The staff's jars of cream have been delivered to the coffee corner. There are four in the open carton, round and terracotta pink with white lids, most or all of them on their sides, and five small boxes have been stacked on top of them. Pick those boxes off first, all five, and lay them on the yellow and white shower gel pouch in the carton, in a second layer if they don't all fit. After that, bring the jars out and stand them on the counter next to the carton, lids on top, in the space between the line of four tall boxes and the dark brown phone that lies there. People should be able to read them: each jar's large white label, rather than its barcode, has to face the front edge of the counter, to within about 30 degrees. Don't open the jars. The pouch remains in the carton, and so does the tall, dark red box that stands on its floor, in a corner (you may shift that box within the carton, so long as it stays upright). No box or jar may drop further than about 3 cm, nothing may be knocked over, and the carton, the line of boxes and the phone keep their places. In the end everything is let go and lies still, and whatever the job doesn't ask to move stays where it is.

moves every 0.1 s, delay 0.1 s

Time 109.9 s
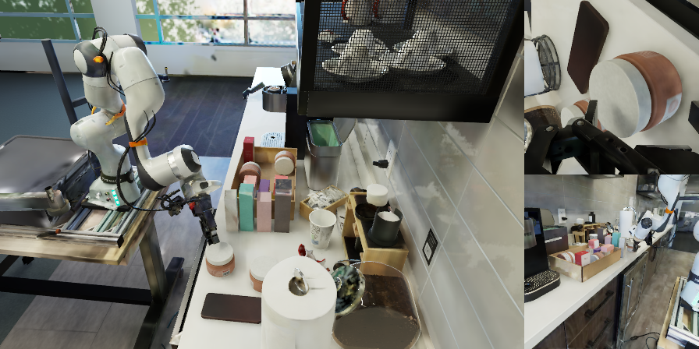C533 R465700446535563431476577559087e385569523

R498493499518518500500
R500492498518518499500
R502492496518518498500
R503492497518518498500
R503493497519518498500
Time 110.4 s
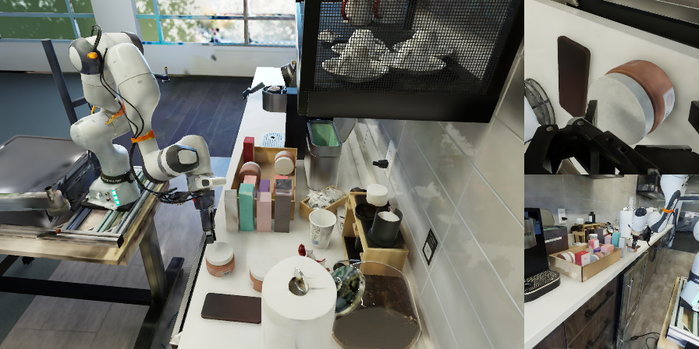C533 R462697446518577439496563578087e382568524

R503493497519518498500
R502493497518518498500
R500492496518518498500
R500492495517518498500
R501491494517519498500
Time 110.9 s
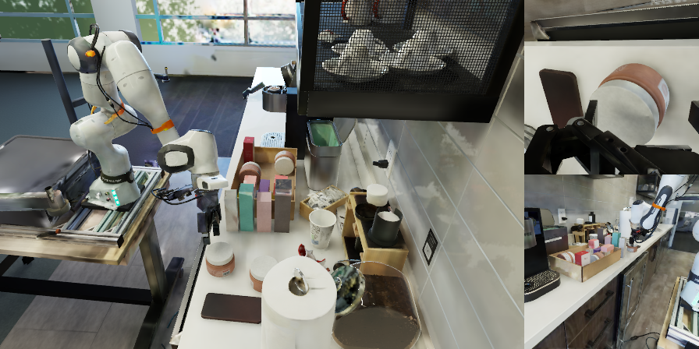C533 R462695447507589456520542588087e381567524

R502491493518519499500
R504491493518519499500
R505491493518519498500
R507492493519519498500
R507494493519519497500
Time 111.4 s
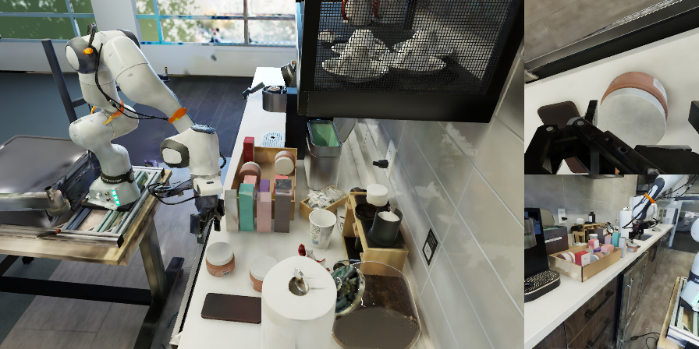C533 R460691447500597475545522586087e380567524

R509496492518517497500
R510498491517516497500
R511501492514513498500
R512502492512510498500
R512503493509506498500
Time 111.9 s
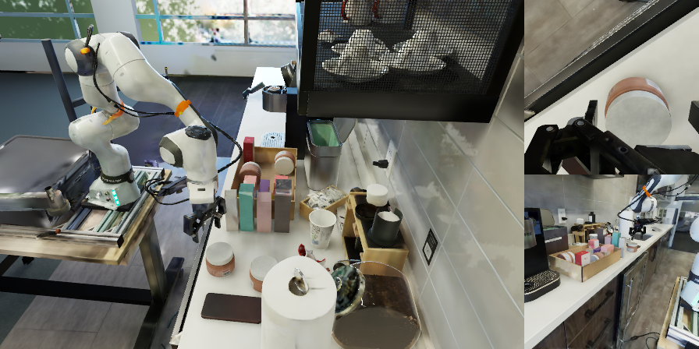C533 R459688446498600495565505576087e381568521

R512504494506503498500
R511504495504501498500
R511504495503500498500
R510503495503500498500
R510503495503500498500
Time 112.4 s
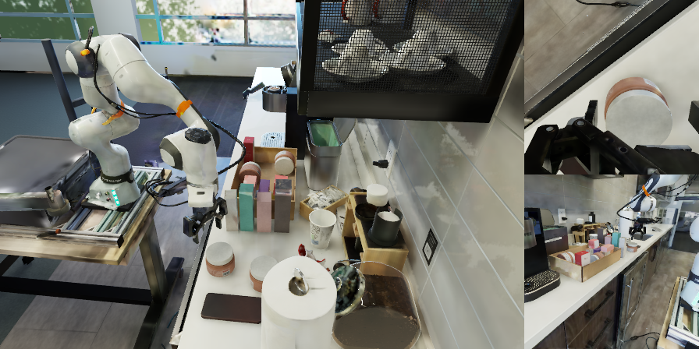C533 R459688446498600498567503574087e382569520

R508503495503500498500
R506503495
R503502497
hold
hold
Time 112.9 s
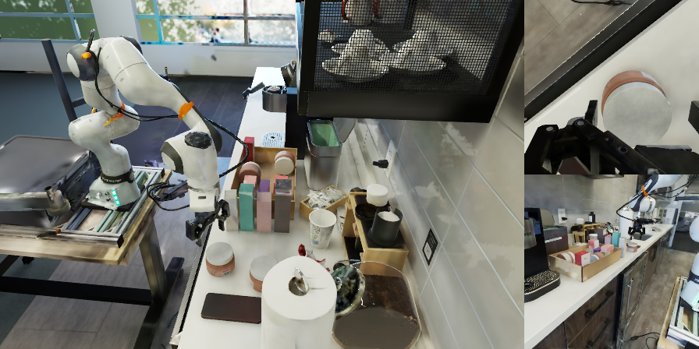C533 R462689444500600501567500574087e383570517

R499499502
R499499502
R498499501
R498499501
R498499501
R498499501
R498499501
R498499501
R498499501
R498499501
R498499501
R498499501
R498500501
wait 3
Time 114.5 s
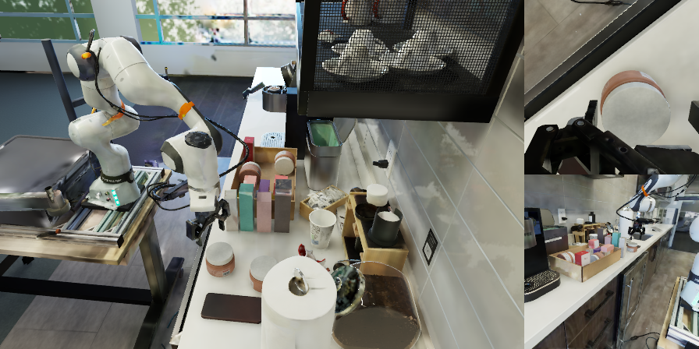C533 R462689445500600501567499574087e383570517

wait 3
R501507500
R501513501
R502526501
R504534500
R506532499
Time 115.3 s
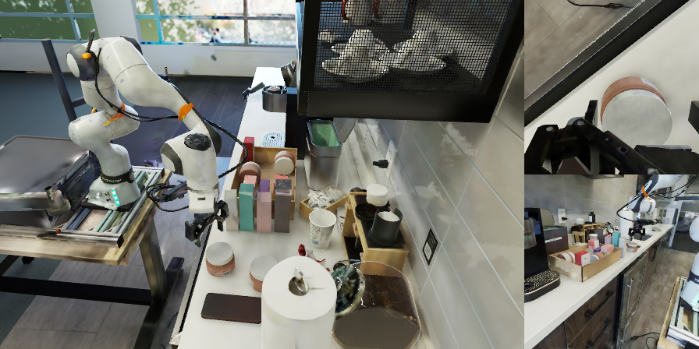C533 R460692446499600501567499574087e383570517

R511530494
R515524491
R515517490
R518512487
R520507486
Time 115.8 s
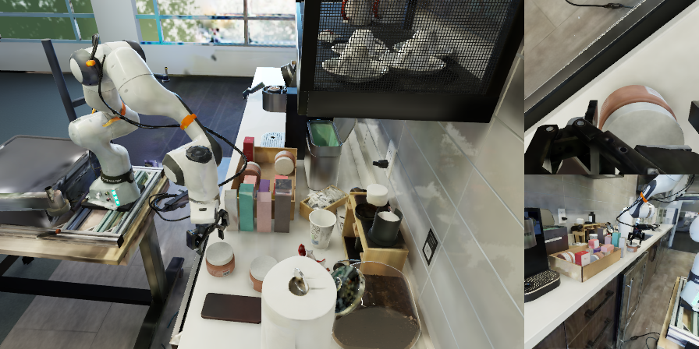C533 R461700446499600502567499574087e386573514

R521506485
R519506486
R518506487
R517506488
R517506488
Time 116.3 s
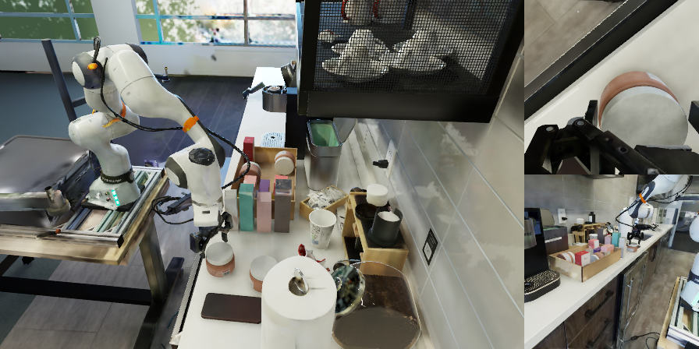C533 R464700443501600501567499574087e388575513

R516506489
R513506491
R511506493
R510506495
R509506496
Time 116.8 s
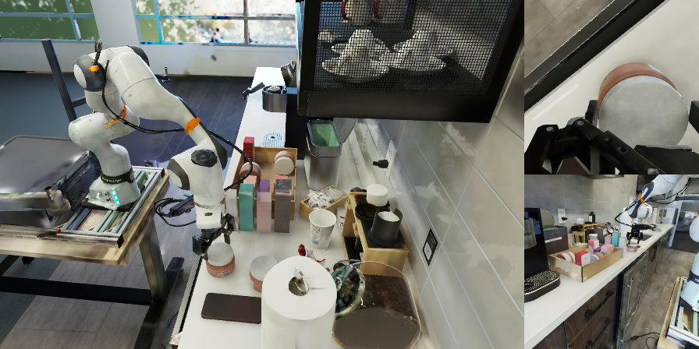C533 R466700441501600500567499574087e389576511

R508506496
R507505496
R505504497
R502502498
hold
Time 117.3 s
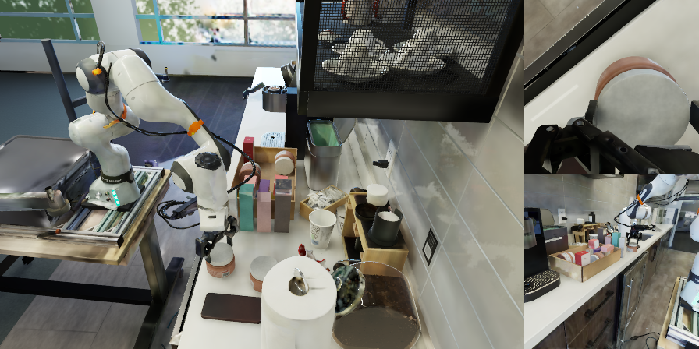C533 R468702440501600501567499575087e391578510

hold
R499498501
R499499501
R499499501
R499499501
R498499501
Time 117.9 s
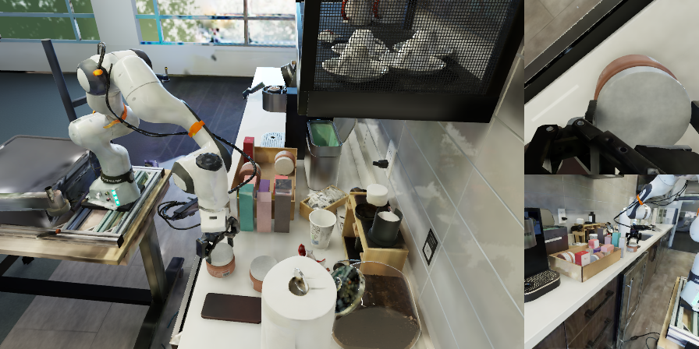C533 R469702439500600501567499574087e391578510

R498499501
R498499501
R498499501
R498499501
R498499501
R498499501
R499499501
R499499501
R499499501
R498499501
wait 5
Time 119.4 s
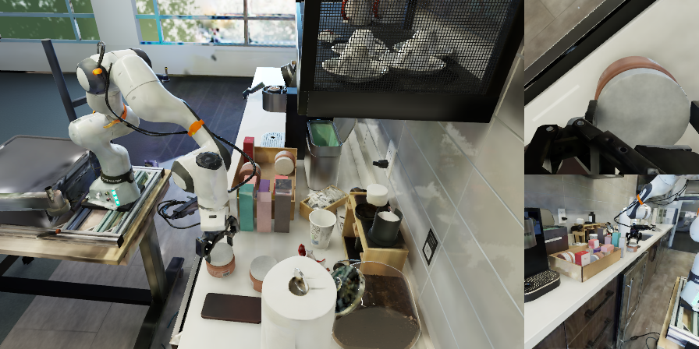C533 R468702440500600501567500574087e391578510

hold
R501500499500500500460
R501499499500500500460
R501499499500500500460
R501500499500500500460
R501497499500500500460
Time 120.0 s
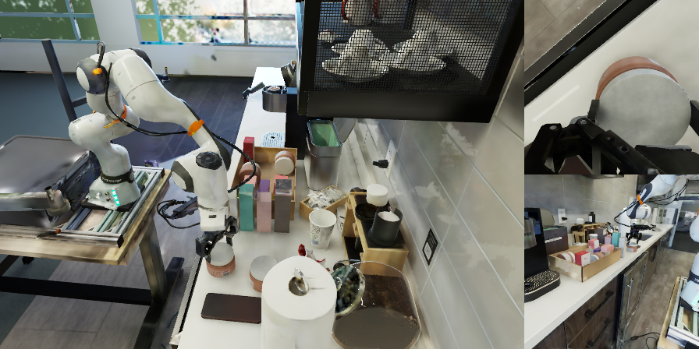C533 R468702440500600501567500574084e391578510

R501494499
R501491499
R501488499
R501488499499493500490
R502490498499487500490
R502492499500472500490
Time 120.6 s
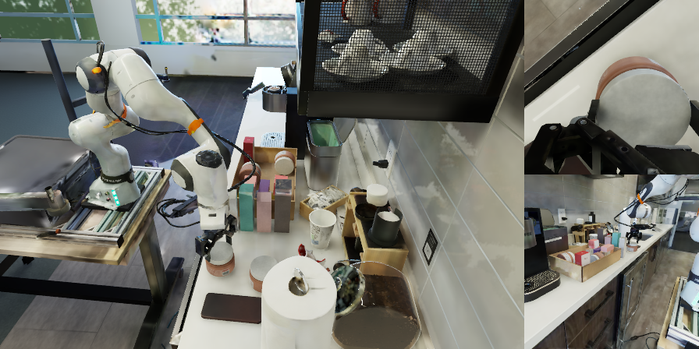C533 R468700440499600500565500576084e390577511

R503494500500460499490
R503495500501449499490
R503495499501443499490
R502495498501442499490
R503495497501444499490
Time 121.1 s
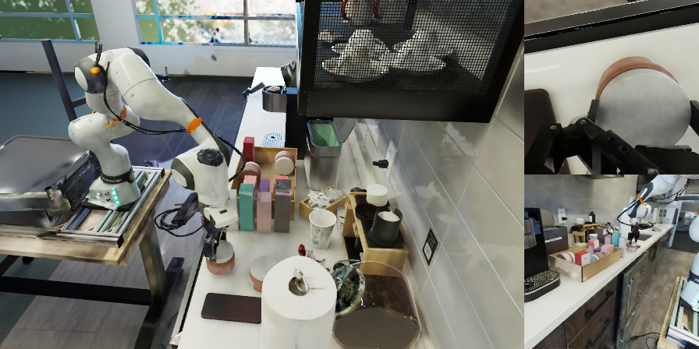C533 R467700440499600500517501598084e389577510

R503495497501454499490
R504495498501464499490
R506488498501476498490
R509481499501485498490
R519473502501485498490
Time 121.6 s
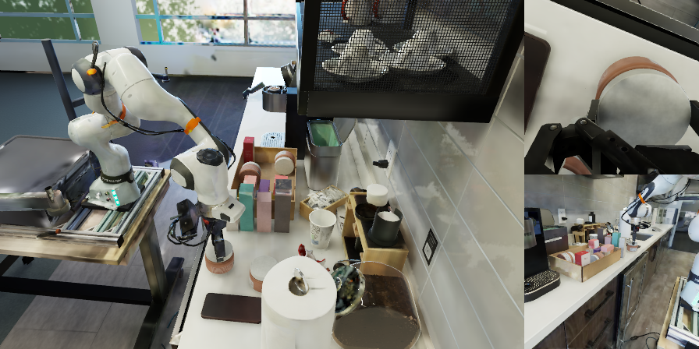C533 R467699440498600500470500595084e388577509

R530467506500482498490
R540469510500478498490
R546473512500475498490
R538482509501480499490
R541487508501480499490
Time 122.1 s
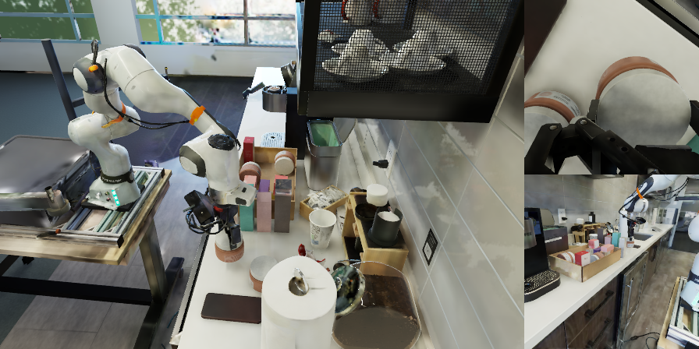C533 R476690445499600499450500586084e389576510

R545492507501478499490
R539496504501481499490
R543498505501480499490
R547498507502477499490
R540499504502482498490
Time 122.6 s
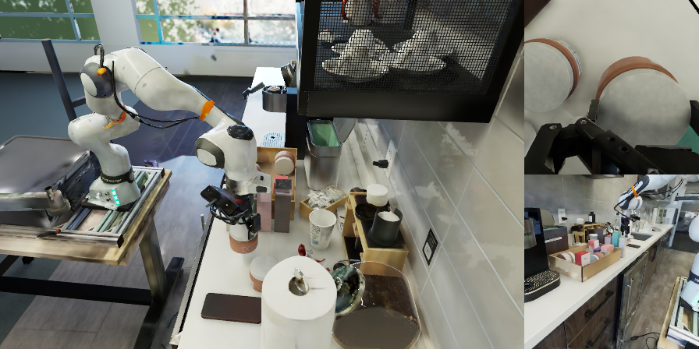C533 R487687450498600499431499572084e393579510

R543506505502481498490
R543513505501480498490
R537513503501483499490
R532519502501487499490
R525521500502491498490
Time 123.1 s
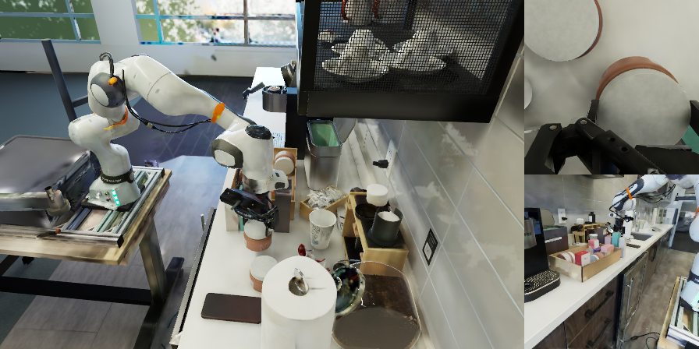C533 R498689454498600499417499556084e399585508

R521522498502493498490
R519520496502494498490
R519516496501494497490
R518513496500495496490
R517511496500496496490
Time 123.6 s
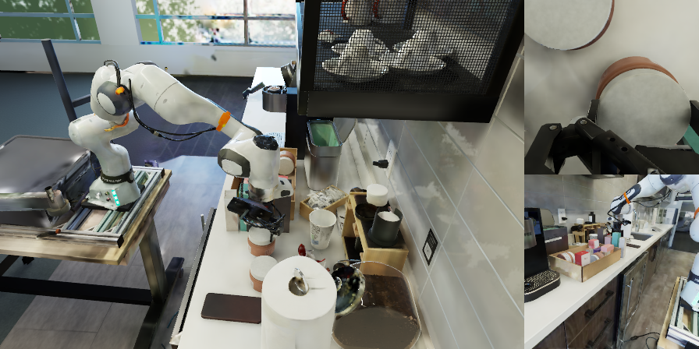C533 R501697454496600500414497551084e402589506

R516510496500497496490
R515510496500497496490
R515510496500498496490
R515509496500498496490
R514506496500498496490
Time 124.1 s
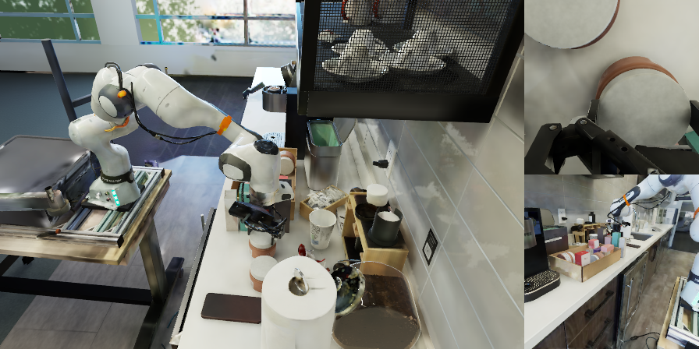C533 R501700455497600500413497550084e403591505

R514504496500498497490
R514502496500498497490
R514502496500498497490
R513502496500498497490
R512502496500498497490
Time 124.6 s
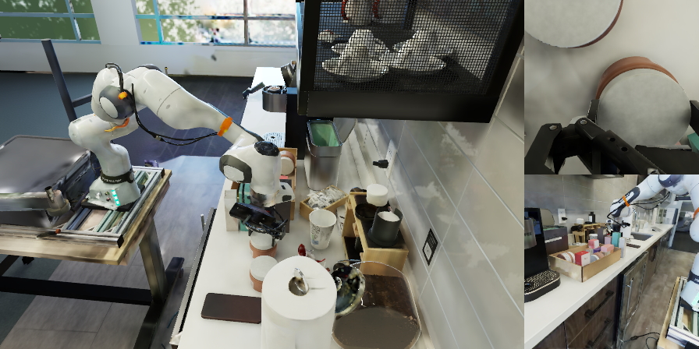C533 R502701454497600500413498550084e404592505

R508502497
R505501499
R502501501
R501501502
R500501502
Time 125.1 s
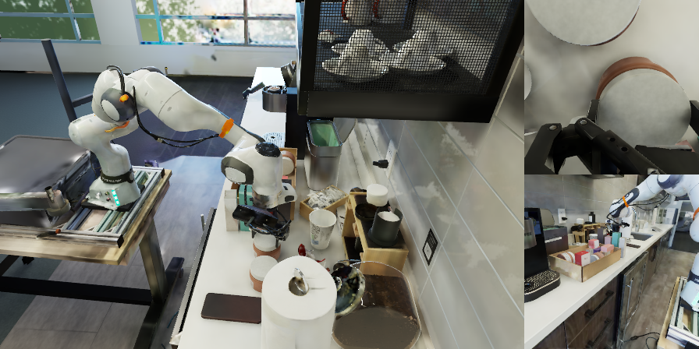C533 R505701453499600499412500548084e405593504

R500501502
R500501502
R500501502
R500501502
R500501502
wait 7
R499501501501500500514
hold
hold
hold
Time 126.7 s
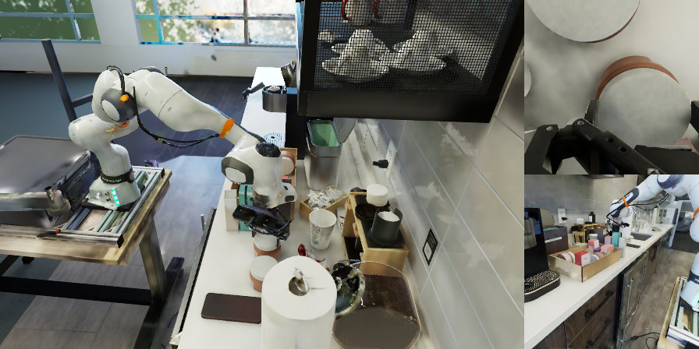C533 R505702454500600500413500549087e405593504

R498499498
R498497497
R498497497
R498497497
R498497498
R499497499
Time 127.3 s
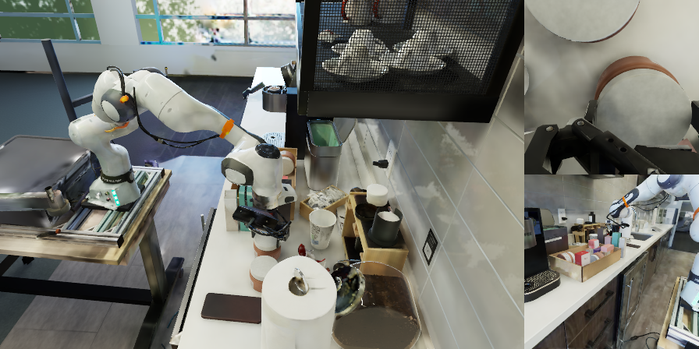C533 R505702454500600501412499548087e405594504

R499492500
R500486500
R500479501
R499475502
R500465506500502501500
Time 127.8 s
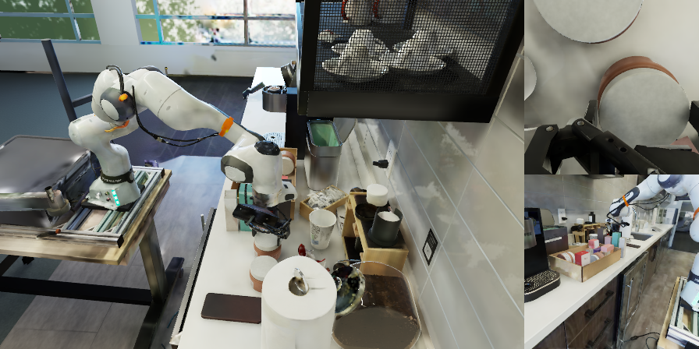C533 R506699453501600500412501548087e404592504

R502457511501503502500
R504448521501511502500
R506442530501518502500
R507443537500524502500
R506445541500527503500
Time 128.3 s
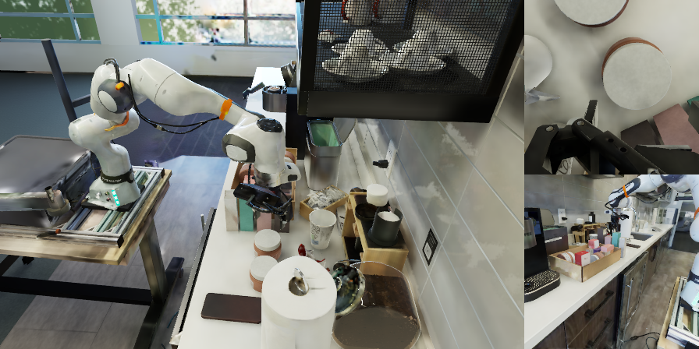C533 R508682458502600500417501556087e402587508

R505450547500529503500
R505455549500530503500
R503465549500526503500
R501474547500523503500
R499481545499520503500
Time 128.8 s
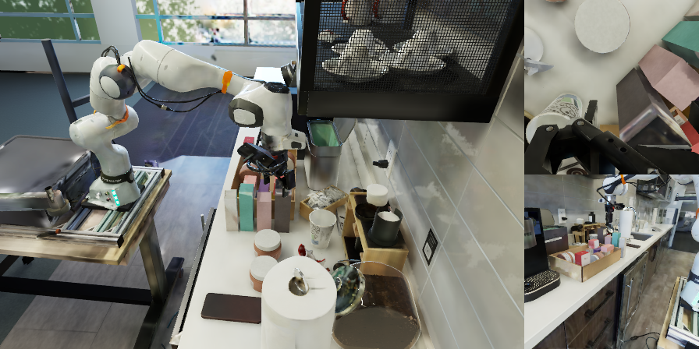C533 R513664476502600501439500579087e400581517

R496489531499515503500
R494494533499514503500
R493497536499514503500
R493497542499514503500
R493498535499511502500
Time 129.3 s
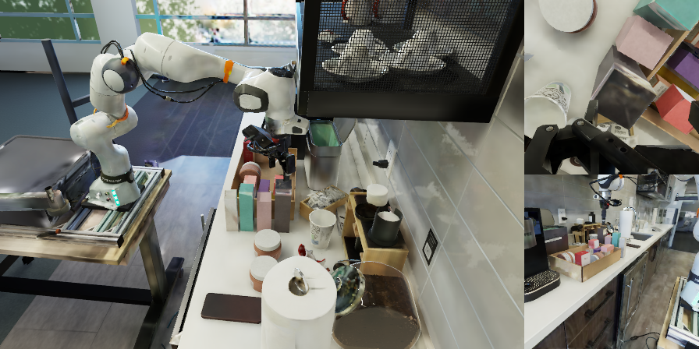C533 R516660490502600501452500588087e400578523

R494499536499511502500
R494501538499512502500
R496503542499513501500
R496504534499510501500
R497505535498510501500
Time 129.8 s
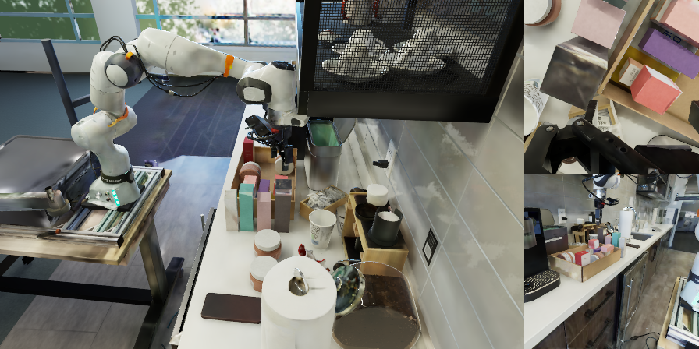C533 R517660506500600502462499593087e400576528

R498507537498511500500
R500509542498512500500
R499508534499510500500
R499508535499510500500
R500509536498511500500
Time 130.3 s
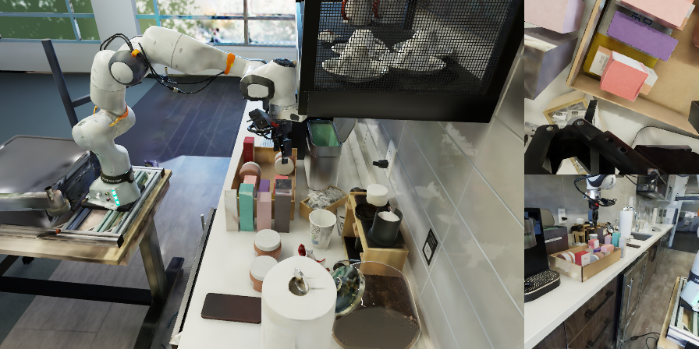C533 R518662520500600501471499596087e400575532

R501511541498512500500
R500509534498509500500
R500511535498509500500
R501513535498510500500
R503515539498511500500
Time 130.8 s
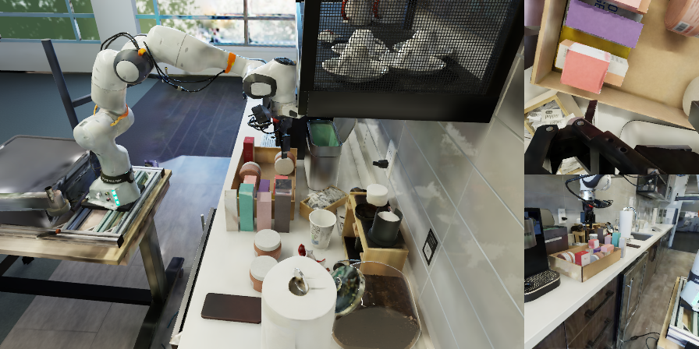C533 R519665534500600502480498598087e401575536

R503513531498509500500
R504515532498509500500
R505516533498510500500
R507519538497511500500
R506516531497509500500
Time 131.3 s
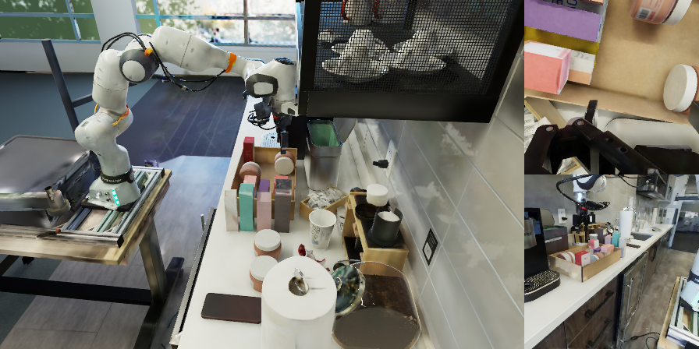C533 R520668548500600503490497599087e403576539

R507517532497508500500
R508517533497509500500
R509517536497510500500
R509515530497508500500
R510514528497508500500
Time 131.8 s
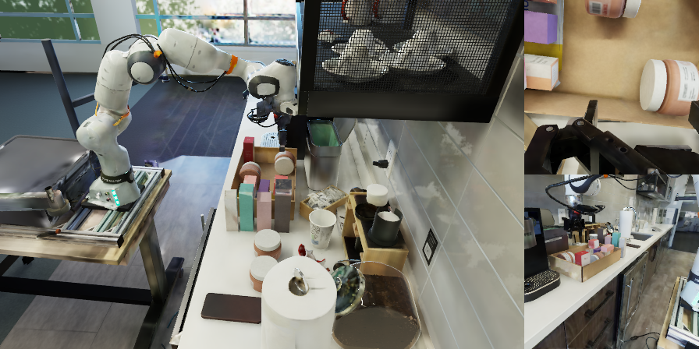C533 R521674563500600503499497600087e405578543

R511513523497507500500
R512512520497507500500
R512511518497506500500
R511510515497505499500
R509509510496505499500
